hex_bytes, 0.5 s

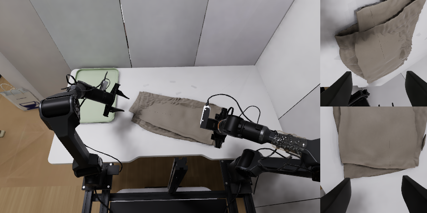R 249 780 352, 4 93 38, 23 -37 90, 59. L -176 812 497, 71 70 9, 36 -48 80, 60. Camera 933, 0 86 51, 100 0 0

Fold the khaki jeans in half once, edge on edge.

80480280880F81C7F66707FF7FC807800800800656
